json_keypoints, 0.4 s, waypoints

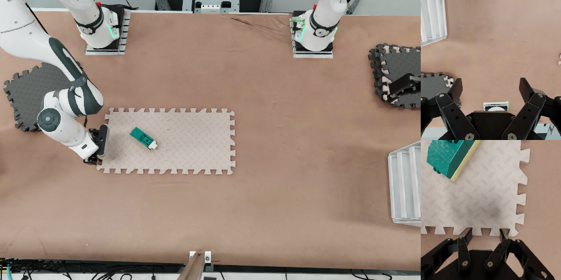R 580 -444 6, 0 1 -100, 100 1 0, 73. L 549 547 442, -3 -1 -100, -4 -100 1, 88. Camera 872 45 1041, -32 -2 -95, -2 100 -1
{"right": {"points": [580.3, -444.9, 125.9, 533.5, -444.0, 6.1, 626.3, -443.4, 5.8]}, "left": {"points": [552.6, 547.5, 562.1, 547.0, 492.9, 442.6, 551.6, 600.4, 441.7]}}

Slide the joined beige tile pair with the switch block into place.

{"right": {"points": [579.1, -446.5, 126.1, 552.9, -446.1, 6.0, 605.6, -445.9, 6.1]}}
